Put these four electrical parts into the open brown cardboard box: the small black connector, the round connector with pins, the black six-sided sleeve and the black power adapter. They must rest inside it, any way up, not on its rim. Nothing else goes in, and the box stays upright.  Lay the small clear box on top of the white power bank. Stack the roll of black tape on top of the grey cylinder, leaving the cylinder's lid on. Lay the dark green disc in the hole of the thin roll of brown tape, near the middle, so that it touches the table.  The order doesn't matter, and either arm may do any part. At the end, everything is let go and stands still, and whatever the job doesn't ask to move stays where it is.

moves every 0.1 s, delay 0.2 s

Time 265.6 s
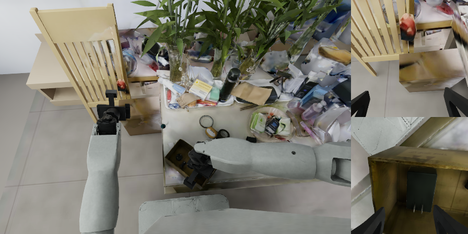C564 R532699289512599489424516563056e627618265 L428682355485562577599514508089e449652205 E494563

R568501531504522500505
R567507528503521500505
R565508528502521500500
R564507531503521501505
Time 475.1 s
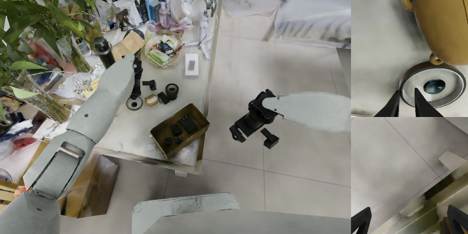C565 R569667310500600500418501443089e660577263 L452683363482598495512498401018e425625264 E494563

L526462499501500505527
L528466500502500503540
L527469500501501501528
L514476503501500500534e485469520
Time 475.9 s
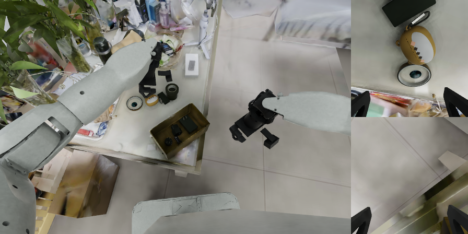C565 R569667310500600500418501443089e660577263 L468663362476597498512501401089e417608276 E494563

L500504497
L500503499
L499502499
L500502499
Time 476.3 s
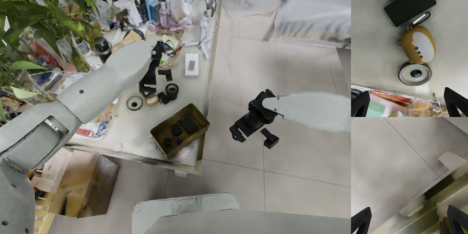C565 R569667310500600500418501443089e661577263 L468663362477597497512500401089e417608276 E494563

L499502500
L499502500
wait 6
B499495500
B497490500
B496486500
B495482500
L501502500 B495481500
L501502500 B495481500
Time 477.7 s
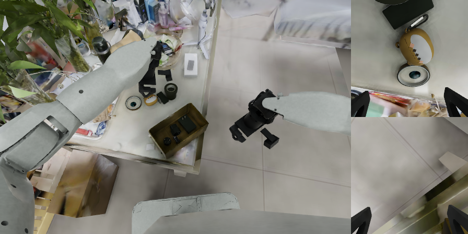C565 R571667310500600500418501443089e662577263 L470663361476597497512500401089e418608276 E494563

B495480500
B495480500
B495480500
B495480500
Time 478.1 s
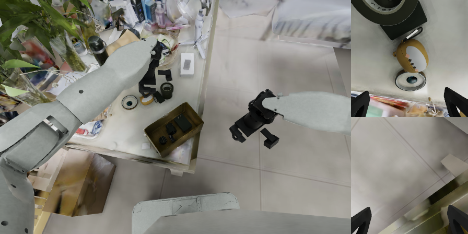C563 R568662315500600500418501442089e659572268 L466659366477597497513500401089e415603280 E494563

B495481500
B495481500
B495481500
B495481500
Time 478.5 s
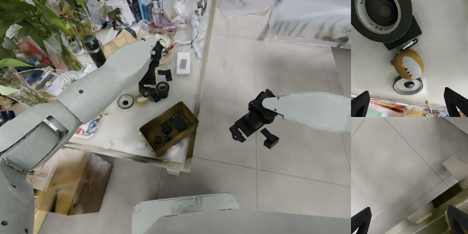C564 R568664311500600500417501444089e658574263 L467660364476597497511500401089e415605279 E494563

B495480500
B495480500
B497485500
B498490500
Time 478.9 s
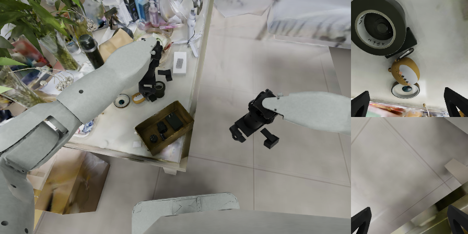C564 R571664313500600500418501443089e661574266 L470661364477597497512500401089e418605279 E494563

B499495500
hold
hold
hold
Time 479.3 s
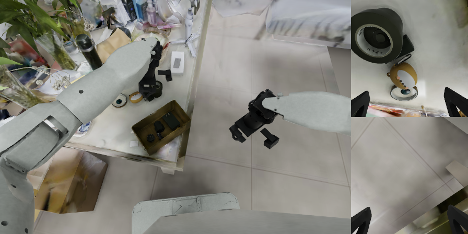C564 R568665310500600500418501443089e659575263 L466662361477597497512500401089e415606276 E494563

hold
hold
hold
hold
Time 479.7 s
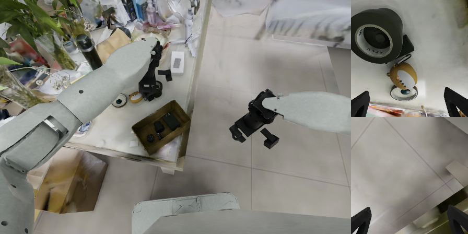C564 R568665310500600500418501443089e659575263 L466662361477597497512500401089e415606276 E494563

hold
hold
hold
hold
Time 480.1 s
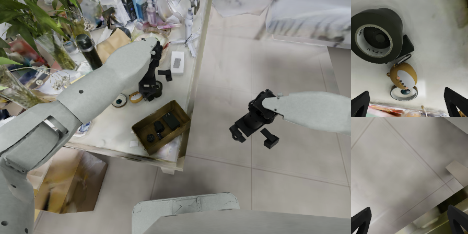C564 R568665310500600500418501443089e659575263 L466662361477597497512500401089e415606276 E494563

hold
hold
hold
hold
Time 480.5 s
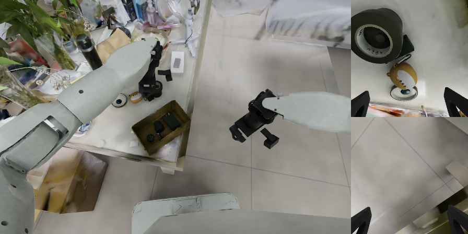C564 R568665310500600500418501443089e659575263 L466662361477597497512500401089e415606276 E494563

done
